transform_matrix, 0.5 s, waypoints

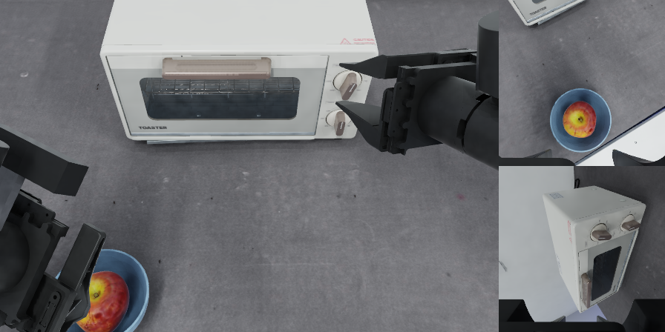R 324 -101 252, 84 32 -44, -48 3 -88, 38. L 154 205 149, 44 -28 -86, -53 -85 1, 73. Camera -26 17 594, 59 -3 -81, -4 -100 0
right matrix: 0.268 -0.478 0.836 0.324 -0.946 0.034 0.323 -0.101 -0.183 -0.878 -0.443 0.252; gripper: 0.038
left matrix: 0.731 -0.525 0.436 0.154 -0.444 -0.851 -0.280 0.205 0.518 0.011 -0.855 0.149; gripper: 0.073

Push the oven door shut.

right matrix: 0.258 -0.488 0.834 0.323 -0.952 0.017 0.305 -0.101 -0.163 -0.873 -0.460 0.238
left matrix: 0.731 -0.525 0.436 0.153 -0.444 -0.851 -0.281 0.205 0.519 0.012 -0.855 0.149; gripper: 0.074
